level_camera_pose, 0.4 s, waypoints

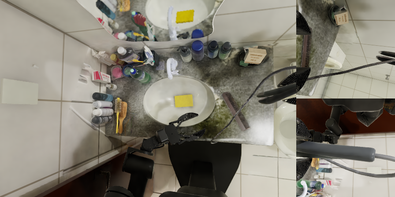R 208 567 42, -95 18 -25, -25 0 97, 34. L -19 821 -62, 87 32 38, 44 -13 -89, 60. Camera 982, -29 95 5, 96 29 0
R552642261405518475475500597034 L495705235587532538544487411060

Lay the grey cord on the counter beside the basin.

R552642261405518475475500597000 L489723211589542517531469410059
